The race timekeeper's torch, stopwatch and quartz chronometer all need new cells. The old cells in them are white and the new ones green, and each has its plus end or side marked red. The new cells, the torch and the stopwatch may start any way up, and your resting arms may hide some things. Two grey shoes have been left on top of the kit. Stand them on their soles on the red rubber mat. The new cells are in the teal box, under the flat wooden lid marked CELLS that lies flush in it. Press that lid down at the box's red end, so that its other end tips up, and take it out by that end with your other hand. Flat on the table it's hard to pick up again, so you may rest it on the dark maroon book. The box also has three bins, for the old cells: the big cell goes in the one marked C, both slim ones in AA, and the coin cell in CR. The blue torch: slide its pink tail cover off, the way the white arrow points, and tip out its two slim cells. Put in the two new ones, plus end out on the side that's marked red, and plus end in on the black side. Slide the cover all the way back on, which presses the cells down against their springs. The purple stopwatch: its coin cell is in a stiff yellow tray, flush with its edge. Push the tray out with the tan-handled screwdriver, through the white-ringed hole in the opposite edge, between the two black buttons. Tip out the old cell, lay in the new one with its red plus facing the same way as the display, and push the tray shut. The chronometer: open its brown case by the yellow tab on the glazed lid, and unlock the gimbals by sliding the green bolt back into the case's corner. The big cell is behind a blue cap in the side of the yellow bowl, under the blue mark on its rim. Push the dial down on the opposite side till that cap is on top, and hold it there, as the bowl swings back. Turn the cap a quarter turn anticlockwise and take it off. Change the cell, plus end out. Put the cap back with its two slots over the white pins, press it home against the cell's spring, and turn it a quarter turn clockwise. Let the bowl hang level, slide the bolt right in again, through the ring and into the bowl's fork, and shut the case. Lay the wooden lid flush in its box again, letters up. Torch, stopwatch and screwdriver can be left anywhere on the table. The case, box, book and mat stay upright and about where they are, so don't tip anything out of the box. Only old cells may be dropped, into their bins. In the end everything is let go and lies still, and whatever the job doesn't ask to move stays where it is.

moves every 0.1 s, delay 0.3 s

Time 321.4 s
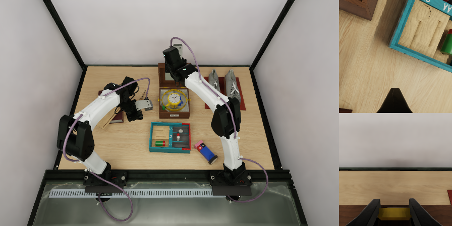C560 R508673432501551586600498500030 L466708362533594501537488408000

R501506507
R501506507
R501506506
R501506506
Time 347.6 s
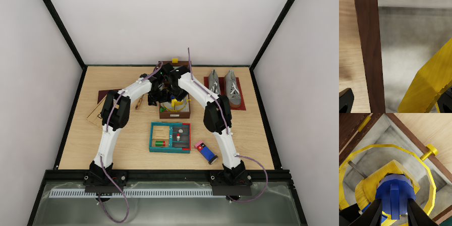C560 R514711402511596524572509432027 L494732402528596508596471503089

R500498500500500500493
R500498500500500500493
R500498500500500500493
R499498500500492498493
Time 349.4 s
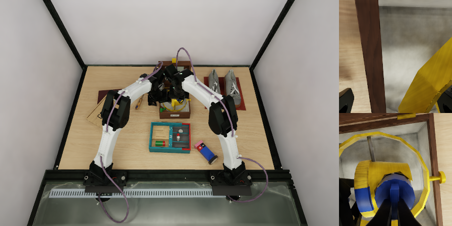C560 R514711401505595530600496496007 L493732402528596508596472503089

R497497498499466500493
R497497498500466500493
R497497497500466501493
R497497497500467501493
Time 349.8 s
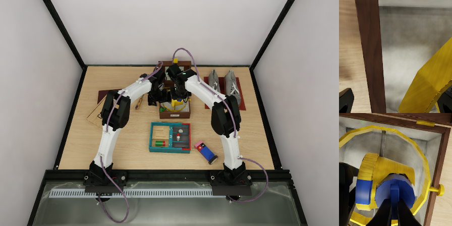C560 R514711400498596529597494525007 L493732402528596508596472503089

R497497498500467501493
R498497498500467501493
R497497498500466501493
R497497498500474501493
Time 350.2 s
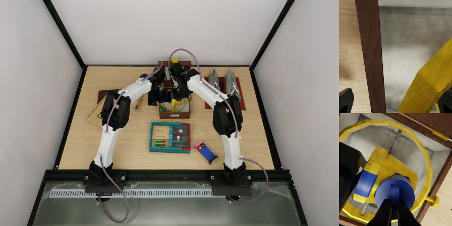C560 R515711400493596527585491551007 L493732402528596508596472503089

R497497498499483502493
R497497498499490503493
R497497498499494503493
R497497498499496504493
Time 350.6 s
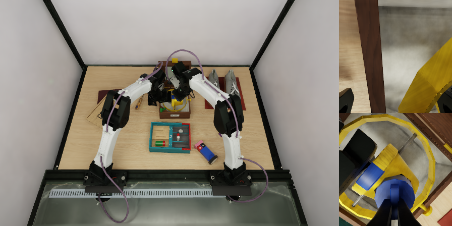C560 R515711400489596526570489570007 L493732402528596508596472503089

R497497498498497504493
R497497498498497504493
R497497498499498503493
R497497498
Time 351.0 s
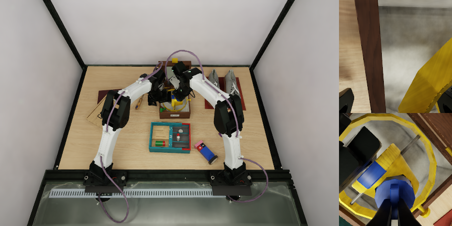C560 R515711400488596525568490573007 L493732402528596508596472503089

R497497498
R497497498
R498497499
R499498499
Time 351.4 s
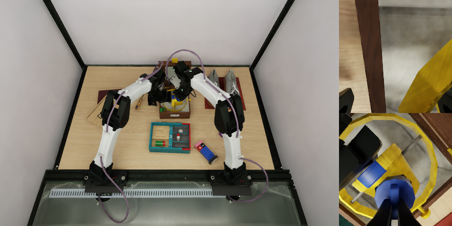C560 R515711400486596524567491574007 L493732402528596508596472503089

R499498499
R499498499
R499498500
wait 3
R499494500
R500489499
R500481499
R500474498
R500468497
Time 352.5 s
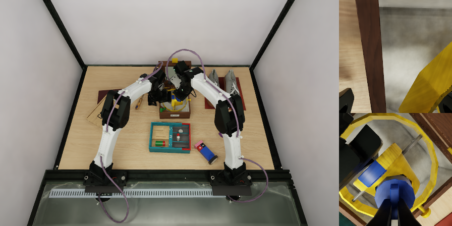C560 R515710399486596523567492574007 L493732402528596508596472503089

R501466497
R502474498
R503485499
R505496498
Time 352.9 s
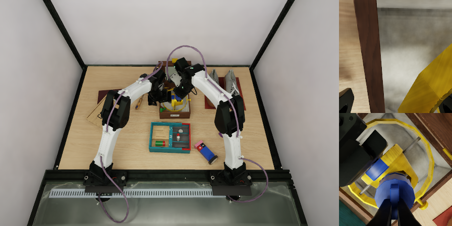C560 R515703399484596523567494574007 L494732402528596508596472503089

R505500500500501497493
R504499502
R503499503
R503498503
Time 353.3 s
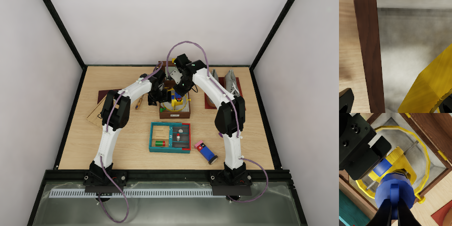C560 R514700398483596522566494574007 L494732402528596508596472503089

R503499503
R502500502
R502501502
R502501501
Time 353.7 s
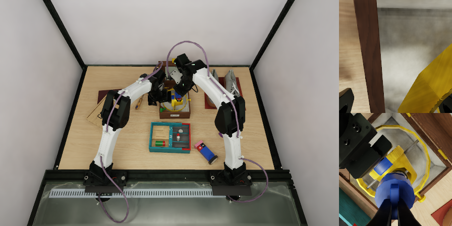C560 R514699398483596523567494574007 L494732402528596508596472503089

hold
hold
hold
hold
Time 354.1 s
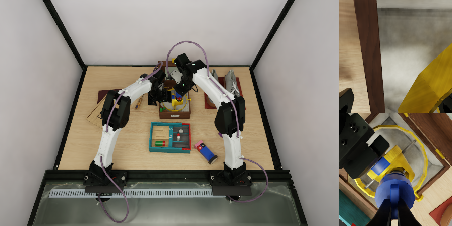C560 R515699398484596524567493574007 L494732402528596508596472503089

R509480497500505501493
R519459493499510502493
R531443489499516502493
R540436484498520502493
R549465479494522500493
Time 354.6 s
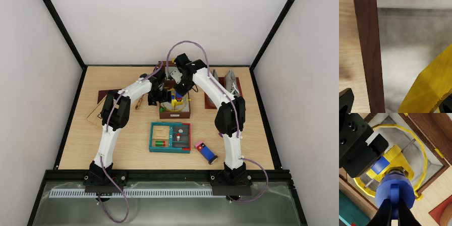C560 R515696398485596524568493573007 L494732402528596508596472503089

R551495476491523498493
R543517477489520498493
R533534483490517498493
R524541491494514499493
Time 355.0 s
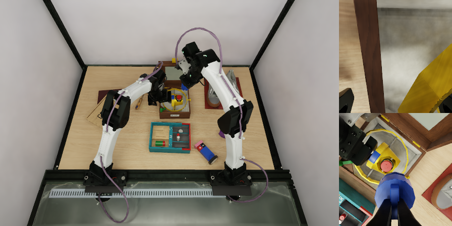C560 R528681394487596526581495558007 L494732402528596508596472503089

R521547496497513500493
R514533502500510501493
R512530507503509502493
R511532508504508502493
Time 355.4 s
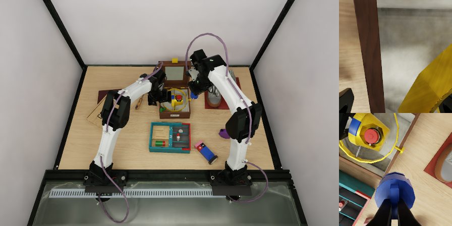C560 R535692388493598517587498549007 L494732402528596508596472503089

R514542503502508501493
R512534504502507501493
R511534506503507501493
R511535506504507502493
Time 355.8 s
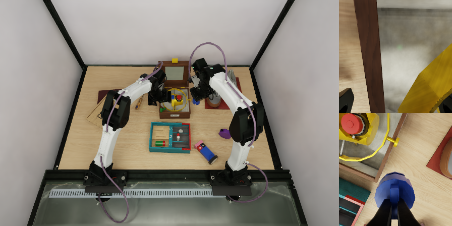C560 R538702386494599516590498543007 L494732402528596508596472503089

R513541503502508501493
R512534503502507501493
R509529506503506501493
R507527506503505501493
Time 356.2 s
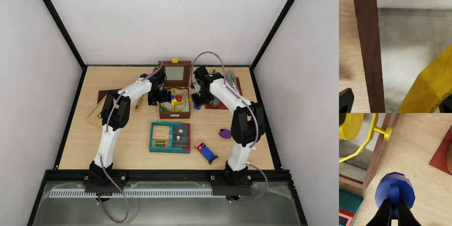C560 R541713386495599516592498539007 L494732402528596508596472503089

R508528503501505501493
R508527502500504500493
R507522502500504500493
R506522501500503500493
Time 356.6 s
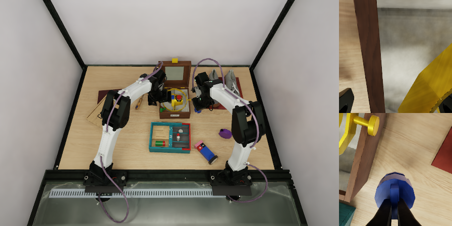C560 R542720386495598518594498535007 L494732402528596508596472503089

R506523500499503500493
R506524498498503499493
R506524499498502499493
R506525498497502499493
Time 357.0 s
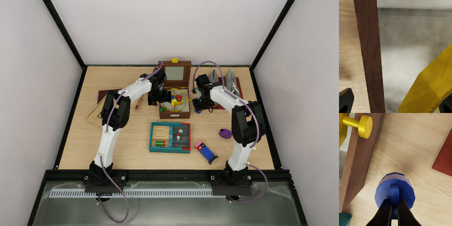C560 R543722387494598520594499534007 L494732402528596508596472503089

R507528497496502499493
R507526496496502499493
R507523496496502499493
R507520496496502499493
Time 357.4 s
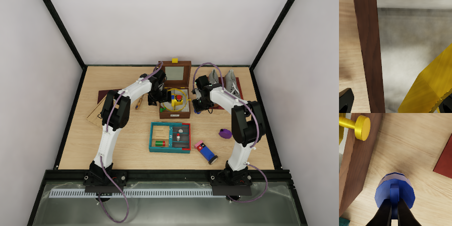C560 R542724388494597522594498534007 L494732402528596508596472503089

R507518496496502499493
R507519495496502499493
R507519495496502499493
R506517495496502499493
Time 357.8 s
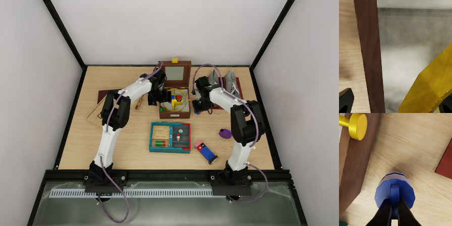C560 R543725388494597522594498534007 L494732402528596508596472503089

R503511497
R500503500
hold
hold
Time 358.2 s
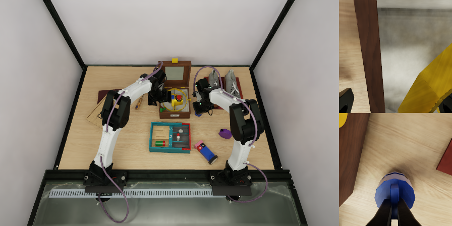C560 R544730387495598518595499532007 L494732402528596508596472503089

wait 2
R500499500500500500523
R500499500500500500523
R500499500500500500520
hold
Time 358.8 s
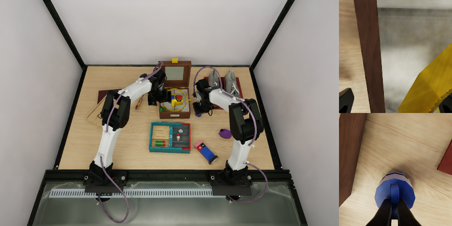C560 R544730387495598518595499532009 L494732402528596508596472503089

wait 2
R495476501501496500500
R491453503502493501500
R482436508505485502509
R474426512508478504509
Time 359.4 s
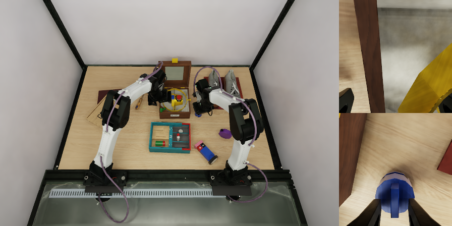C560 R544730387495598518595499532029 L494732402528596508596472503089

R468433508509473504506
R465444503507470504500
R464457502506469503500
R464464503507468504500
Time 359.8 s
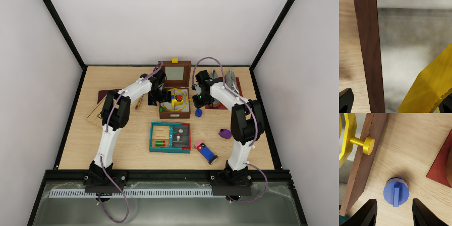C560 R540713393491597524590497543037 L494732402528596508596472503089

R464474506507468504500
R463484506506467504500
R463495507506468503500
R464500507506470503500
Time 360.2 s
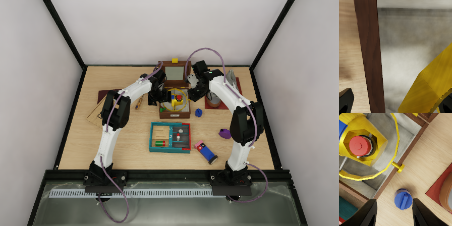C560 R531701395481594529576495564038 L494732402528596508596472503089

R469501505506475504500
R471500508507479505500
R475498509507482505500
R476498509507484505500
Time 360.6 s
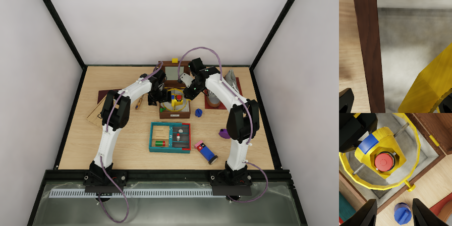C560 R523703396473593525557494582038 L494732402528596508596472503089

R478499508506486504500
R478498508506487505500
R479497508506488505500
R479497508506488505500
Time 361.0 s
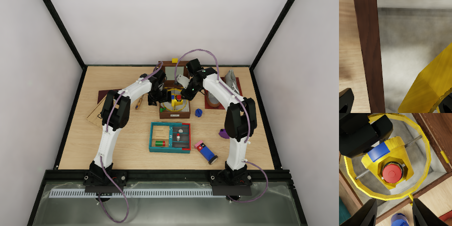C560 R520705397470592525549493587038 L494732402528596508596472503089

R481497507505490504500
R483496506504492504500
R485494505504493504500
R486492505504494504500
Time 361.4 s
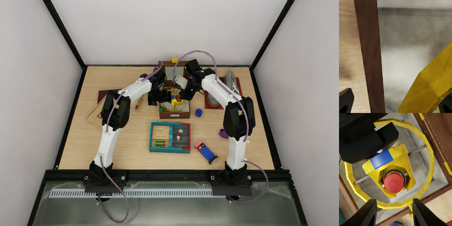C560 R518707398467591524542491590038 L494732402528596508596472503089

R487491505504495504500
R487491504503495504500
R489492503503496504500
R492495502502497502500
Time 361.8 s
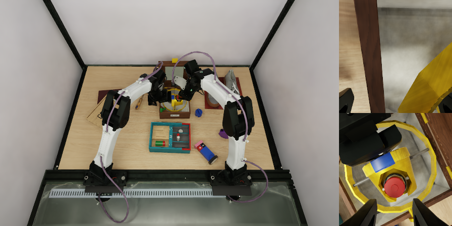C560 R517707398466591524541491591038 L494732402528596508596472503089

R497499500
hold
hold
hold
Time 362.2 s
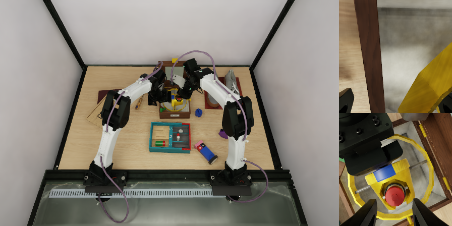C560 R514705399462589526538489592038 L494732402528596508596472503089

hold
R501508501
R500513501501500499500
R500517501
R501518499501500498500
R503520497
R503520497500500497500
